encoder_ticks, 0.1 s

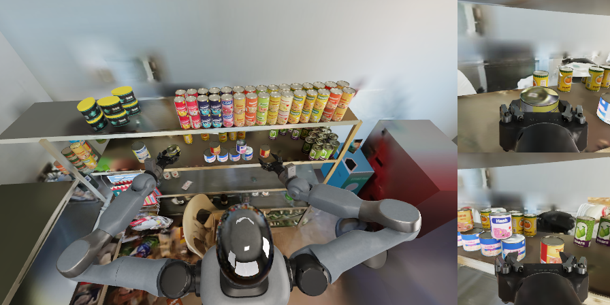R joints -109 -24 66 122 100 9 25, 598 -186 64, 90 35 -25, 36 -93 0, 82. L joints 138 9 -106 -102 -92 11 -5, 665 345 84, 93 -28 -26, -29 -96 0, 71. Camera -127 27 923, 67 0 -74, -4 -100 -3
803,1777,2797,3430,3187,2156,2331,82,3621,2155,844,892,997,2170,1996,71

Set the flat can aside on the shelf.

816,1820,2775,3400,3166,2135,2280,83,3657,2185,867,853,1007,2112,1958,59
